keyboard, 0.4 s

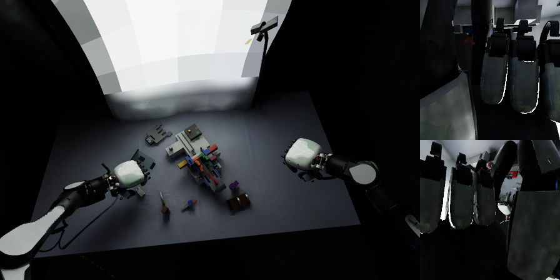R 296 758 254, -39 81 -43, 62 -12 -78, 7, tips 51 89 62, 56 59 68, 21 75 0, 32 74 -16, 44 72 -32. L -282 903 244, 39 85 -36, 69 -1 73, 32, tips 37 -101 68, 39 -48 75, 15 -76 5, 30 -74 -7, 46 -73 -20. Camera 953, 0 89 45, 100 0 0

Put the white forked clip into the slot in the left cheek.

R> x2 L> d12 f2 s15 i13 e3 j14 z6
